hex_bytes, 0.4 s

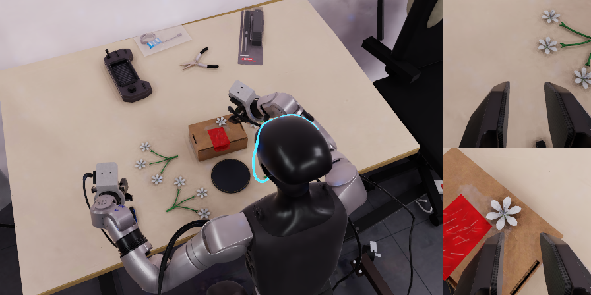R 36 977 766, -61 72 34, 50 1 87, 27. L -266 976 550, -4 58 82, 100 -1 5, 27. Camera 1070, 0 83 56, 100 0 0

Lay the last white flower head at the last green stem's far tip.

8277008DF79488288FAC9800800800800800800AC5
